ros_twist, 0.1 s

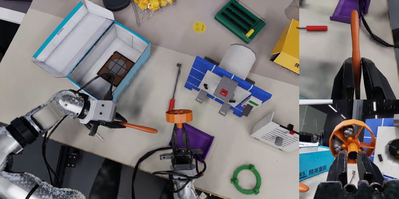R 278 -15 136, 82 42 40, 42 -90 11, 13. L 237 133 93, 13 -78 -61, -99 -16 0, 12. Camera 140 12 807, 25 11 -96, 39 -92 0

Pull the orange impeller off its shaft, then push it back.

right_twist: {linear: {x: -0.036, y: -0.009, z: -0.023}, angular: {x: -0.32, y: -0.18, z: 0.60}}
right_gripper: {position: 0.000}
left_twist: {linear: {x: 0.000, y: 0.000, z: 0.000}, angular: {x: 0.00, y: 0.00, z: 0.00}}
left_gripper: {position: 0.000}
